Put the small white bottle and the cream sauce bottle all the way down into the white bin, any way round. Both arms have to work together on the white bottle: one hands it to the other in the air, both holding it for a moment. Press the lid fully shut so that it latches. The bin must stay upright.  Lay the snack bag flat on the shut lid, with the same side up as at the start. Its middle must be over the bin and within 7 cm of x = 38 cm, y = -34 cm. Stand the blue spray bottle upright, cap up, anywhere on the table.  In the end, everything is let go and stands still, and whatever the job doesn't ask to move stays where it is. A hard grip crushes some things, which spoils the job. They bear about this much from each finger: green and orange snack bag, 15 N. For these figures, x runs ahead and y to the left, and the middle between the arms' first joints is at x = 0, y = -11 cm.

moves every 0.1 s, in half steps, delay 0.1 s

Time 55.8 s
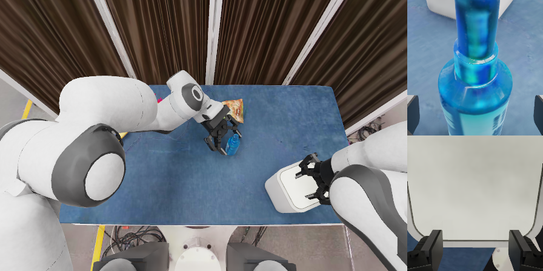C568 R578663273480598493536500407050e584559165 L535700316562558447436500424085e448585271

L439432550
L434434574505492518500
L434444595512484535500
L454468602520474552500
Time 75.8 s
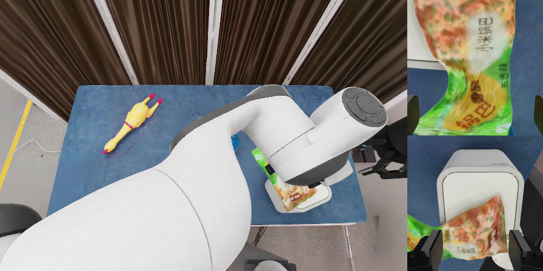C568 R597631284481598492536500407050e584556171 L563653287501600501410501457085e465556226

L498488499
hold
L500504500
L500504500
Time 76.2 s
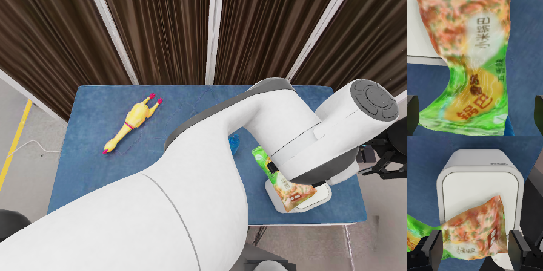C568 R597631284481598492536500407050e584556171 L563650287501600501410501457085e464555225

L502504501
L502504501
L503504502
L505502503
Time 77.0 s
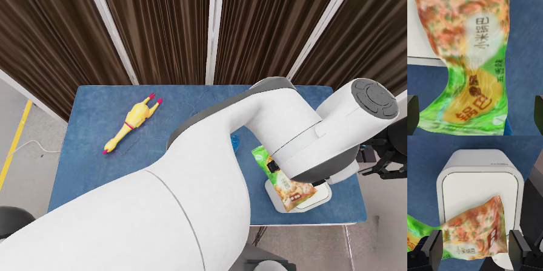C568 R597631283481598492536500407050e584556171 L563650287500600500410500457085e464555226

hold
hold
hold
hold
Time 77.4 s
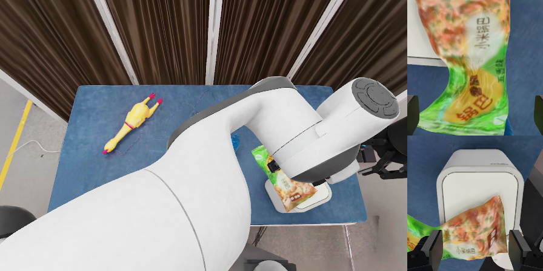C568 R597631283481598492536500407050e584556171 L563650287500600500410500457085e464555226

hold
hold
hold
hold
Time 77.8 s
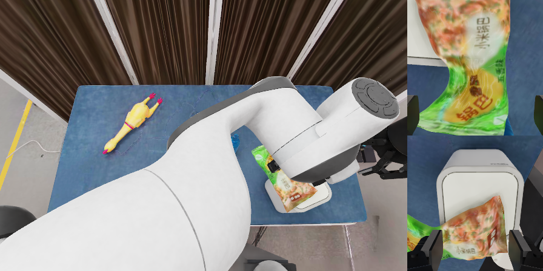C568 R597631283481598492536500407050e584556171 L563650287500600500410500457085e464555226

hold
hold
hold
hold
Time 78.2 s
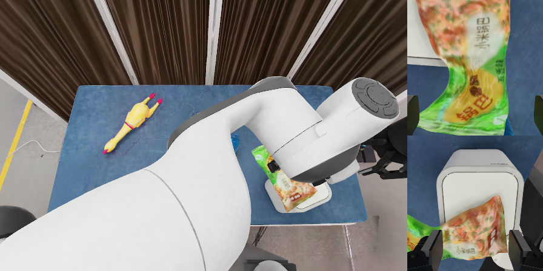C568 R597631283481598492536500407050e584556171 L563650287500600500410500457085e464555226

done
